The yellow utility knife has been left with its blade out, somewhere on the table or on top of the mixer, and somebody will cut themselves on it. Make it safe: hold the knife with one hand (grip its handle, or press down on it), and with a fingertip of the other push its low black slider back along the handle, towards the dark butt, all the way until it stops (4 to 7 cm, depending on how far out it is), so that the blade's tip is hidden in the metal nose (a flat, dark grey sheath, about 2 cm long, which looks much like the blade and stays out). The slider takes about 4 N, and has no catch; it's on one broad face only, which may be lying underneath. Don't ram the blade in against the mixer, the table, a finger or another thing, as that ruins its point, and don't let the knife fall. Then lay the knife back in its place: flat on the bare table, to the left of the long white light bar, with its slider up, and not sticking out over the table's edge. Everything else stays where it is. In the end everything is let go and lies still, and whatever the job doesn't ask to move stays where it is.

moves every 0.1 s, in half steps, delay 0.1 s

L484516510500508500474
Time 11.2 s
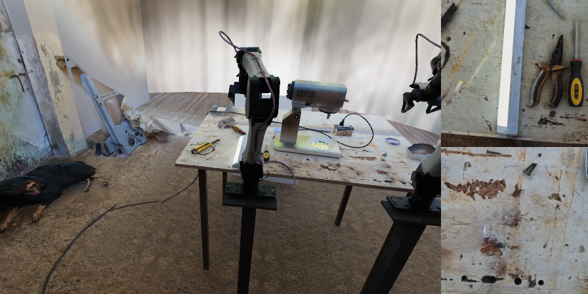C528 R703589489506589545599500487090 L526587514504588548599502488090

L466532518500514503474
L437556533503528503487
L420568547506538502500
L406574554514550502500
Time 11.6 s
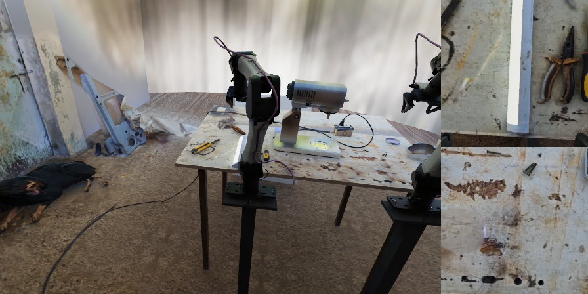C528 R703589489506589545599500487090 L519594515506589544599501484064

L402574556521558500500
L400572551530562496500
L399568550534562495500
L400568546539558491500
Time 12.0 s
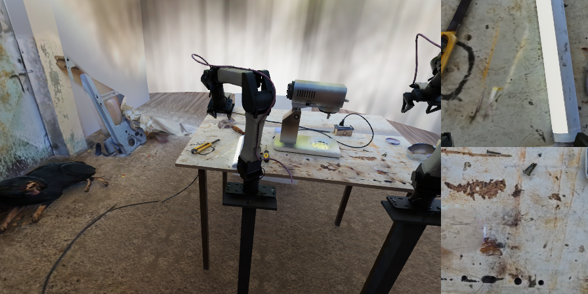C528 R703589489506589545599500487090 L499609520517588544594498467064

L403568543540556490500
L401566541544548488500
L400562543549544486500
L411564536547536482500
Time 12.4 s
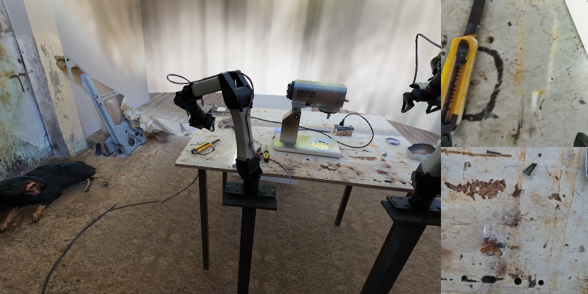C528 R703589489506589545599500487090 L481626524534580549586495449064

L420568532545530481500
L442562524540524479500
L460554519534518476500
L478534513527512478500
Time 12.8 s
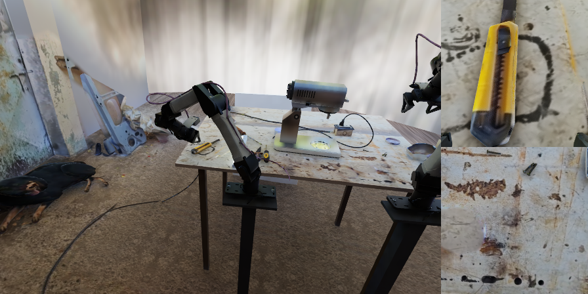C528 R703589489506589545599500487090 L465642528546569556578498438064

L492518509521508481500
L505498504516504485500
L509486505512502486500
L509484502509500487500
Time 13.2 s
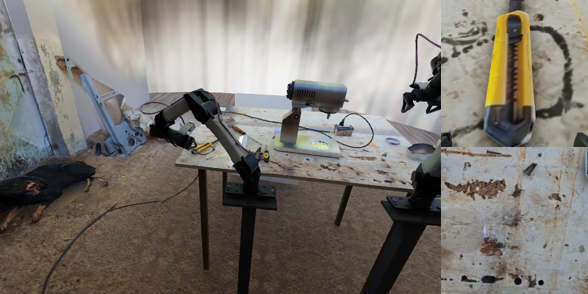C528 R703589489506589545599500487090 L461647529551562559576500434064

L509486502506500487500
L508490499503498487500
L508492499503498487500
L508494499502498489500
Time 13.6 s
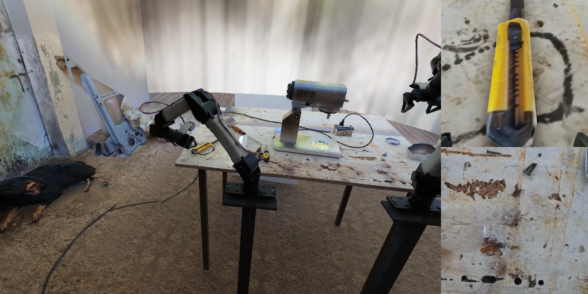C528 R703589489506589545599500487090 L462646529552560560575501434064

L506496500502500491500
L503496500
hold
hold
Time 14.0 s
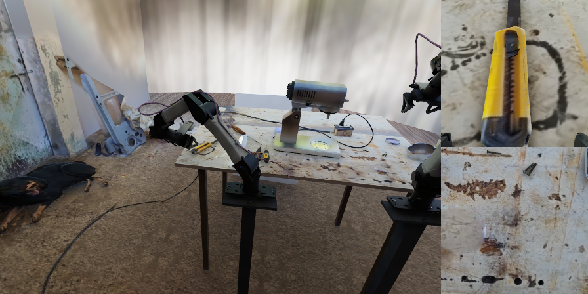C528 R703589489506589545599500487090 L463646529555557561575498434064

hold
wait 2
L502518507
L505536515
L509552523499498502500
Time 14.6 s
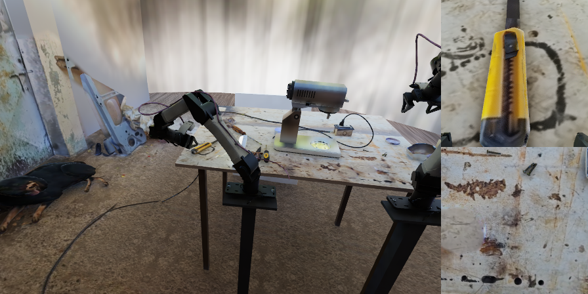C528 R703589489506589545599500487090 L462646529555557561575498434064

L512560526
L513558527
L507538522
L506532518
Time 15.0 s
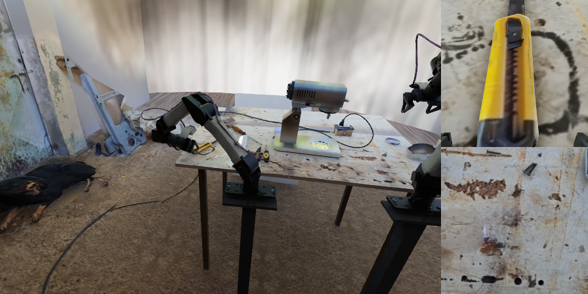C528 R703589489506589545599500487090 L464653532554557561576498435064

L507528517
L511530515
L514530515
L515530513
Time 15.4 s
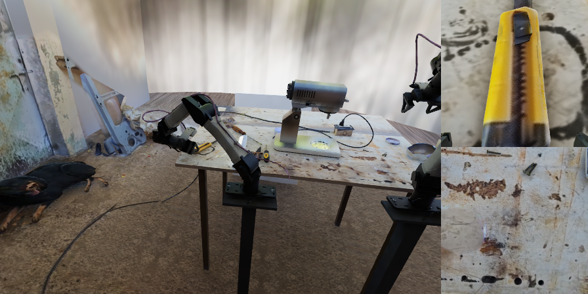C528 R703589489506589545599500487090 L464656533553558562576499435064

L512528513
L511524512
L512522510
L512518510
